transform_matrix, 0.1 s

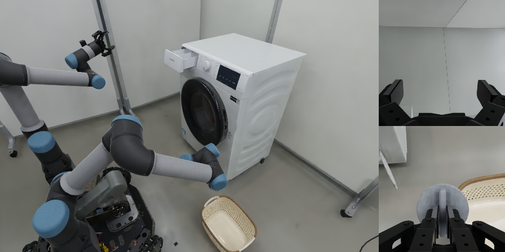R 715 -352 280, 52 -14 -84, -13 -99 8, 8. L 551 528 893, 92 33 21, -20 -7 98, 84. Camera 233 -835 1245, 44 64 -63, 83 -56 0
right matrix: 0.844 -0.131 0.520 0.715 -0.066 -0.988 -0.141 -0.352 0.532 0.085 -0.842 0.280; gripper: 0.008
left matrix: -0.338 -0.198 0.920 0.551 0.941 -0.073 0.330 0.528 0.001 0.978 0.211 0.893; gripper: 0.084

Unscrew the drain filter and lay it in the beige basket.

right matrix: 0.899 -0.241 0.364 0.692 -0.212 -0.970 -0.119 -0.419 0.382 0.030 -0.924 0.276; gripper: 0.000
left matrix: -0.339 -0.197 0.920 0.551 0.941 -0.072 0.331 0.528 0.001 0.978 0.210 0.894
